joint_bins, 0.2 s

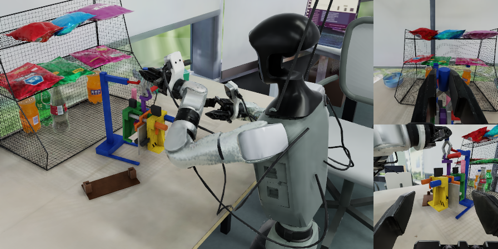R joints -12 -26 -10 1 39 -2 63, 298 -124 152, 55 80 24, 83 -56 -1, 81. L joints -76 23 -49 -2 -54 18 72, 412 -1 290, 98 4 20, 5 -100 -1, 14. Camera -261 819 710, 48 -73 -49, -84 -55 0

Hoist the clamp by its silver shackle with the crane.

128 128 128 128 128 128 128 254 127 125 128 137 131 124 125 0
